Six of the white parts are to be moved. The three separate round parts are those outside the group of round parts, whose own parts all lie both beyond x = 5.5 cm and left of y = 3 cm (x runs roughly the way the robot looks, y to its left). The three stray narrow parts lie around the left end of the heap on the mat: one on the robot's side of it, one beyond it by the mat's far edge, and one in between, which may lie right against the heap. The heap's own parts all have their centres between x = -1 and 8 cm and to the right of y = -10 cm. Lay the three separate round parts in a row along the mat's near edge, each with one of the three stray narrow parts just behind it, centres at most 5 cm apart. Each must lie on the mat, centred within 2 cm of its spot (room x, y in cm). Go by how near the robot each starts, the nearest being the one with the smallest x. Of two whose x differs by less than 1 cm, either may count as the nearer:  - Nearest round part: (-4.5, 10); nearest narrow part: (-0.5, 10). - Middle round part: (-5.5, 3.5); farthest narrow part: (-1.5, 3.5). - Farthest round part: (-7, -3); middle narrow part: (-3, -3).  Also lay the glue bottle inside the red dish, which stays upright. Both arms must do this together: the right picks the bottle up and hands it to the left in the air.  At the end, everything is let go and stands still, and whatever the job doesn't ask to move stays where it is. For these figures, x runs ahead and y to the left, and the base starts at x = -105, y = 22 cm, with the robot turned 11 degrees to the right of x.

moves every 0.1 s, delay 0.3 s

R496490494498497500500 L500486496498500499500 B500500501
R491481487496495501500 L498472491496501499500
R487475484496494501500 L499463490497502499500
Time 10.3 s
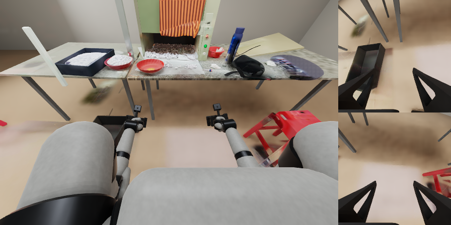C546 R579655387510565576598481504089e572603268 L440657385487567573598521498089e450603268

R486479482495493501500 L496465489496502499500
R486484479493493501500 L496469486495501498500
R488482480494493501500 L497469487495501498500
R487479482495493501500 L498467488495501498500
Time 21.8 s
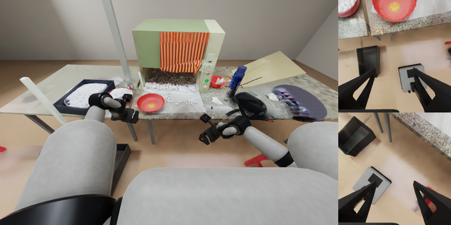C546 R550648345472589536579500561089e602585259 L441624357508590542598500482089e427592266

B519501500
B519501500
B519502500
B519502500
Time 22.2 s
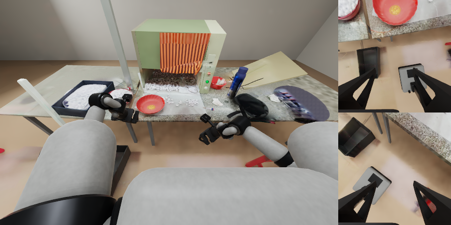C546 R553648341472589536579500562089e605585256 L444624353507590542599500483089e430592261

B519502500
B519502500
B519502500
B519501500
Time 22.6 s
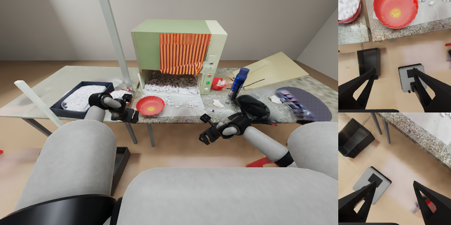C546 R553649345472589536579500562089e605586260 L444625357507590542599500483089e430593265

B519501500
B519501500
B519502500
B520502500
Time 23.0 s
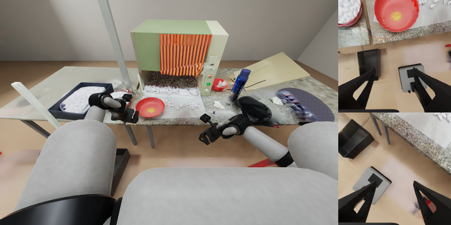C546 R554645346472589536579500562089e607582260 L446621357507590542599500483089e432589265

B520502500
B520502500
B519501500
B519501500
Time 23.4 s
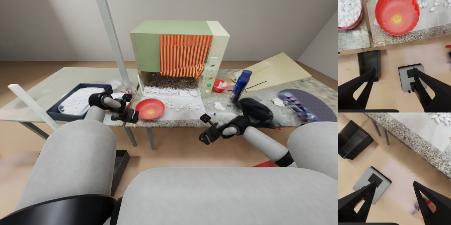C546 R554646344472589536579500561089e606584258 L445622356508590542598500483089e431591264

B519501500
B519502500
B519502500
B519502500
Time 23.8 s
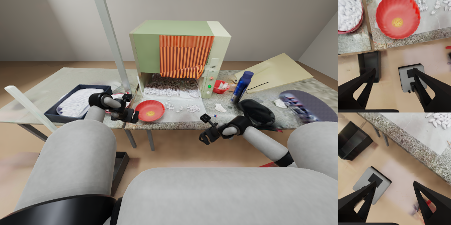C546 R556649344472589536579500562089e608586258 L447625355507590542599500483089e433593263

B519502500
B519501500
B519501500
B519501500
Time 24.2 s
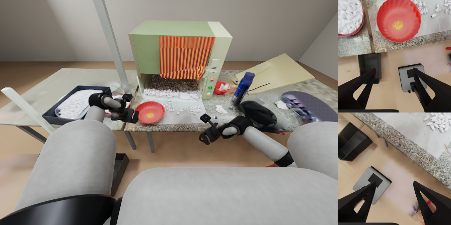C546 R553645340472589536579500562089e605582254 L444621352507590542599500483089e430589260

B519502500
B519502500
B519502500
B519502500
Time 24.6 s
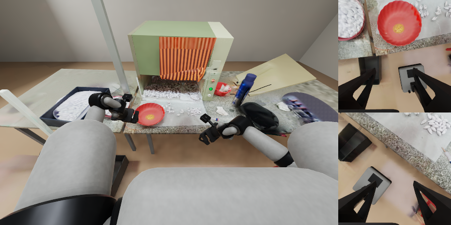C546 R552650346472589536579500562089e605588260 L443626358507590542599500483089e430595266

B519502500
B519502500
B519501500
B519501500
